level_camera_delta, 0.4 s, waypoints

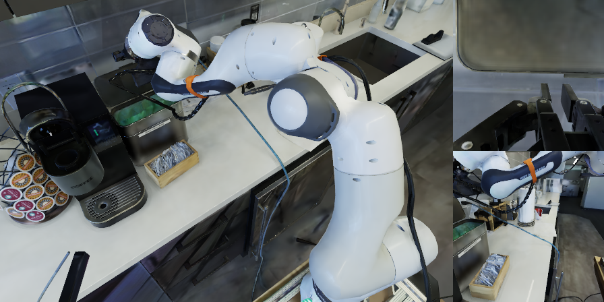R -328 489 817, -51 57 65, -79 -1 -61, 19. Camera 1021, 0 77 63, 100 0 0

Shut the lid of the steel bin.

R499514495498500497499
